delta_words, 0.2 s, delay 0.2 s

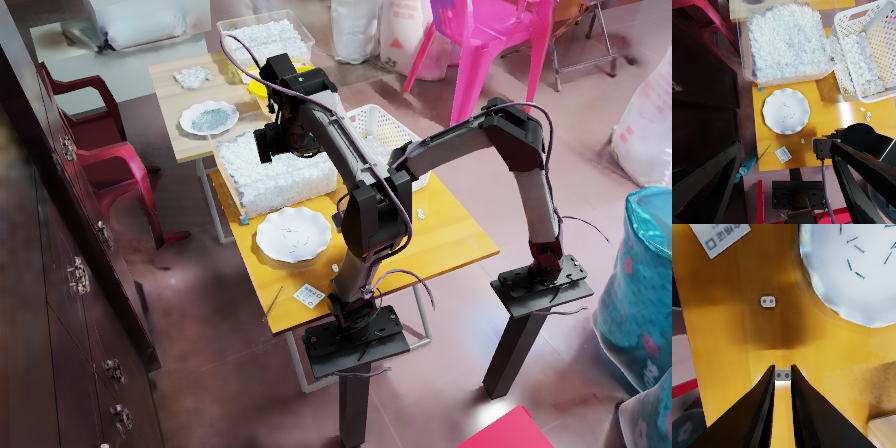R 59 942 841, -31 95 -8, -35 -4 94, 15. L -97 672 845, -16 88 45, 95 1 31, 90. Camera 991, 0 72 69, 100 1 0

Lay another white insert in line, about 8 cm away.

R right 5 down 29 near 12 tipnear 2 ccw 2 tipright 2 close 3 L right 0
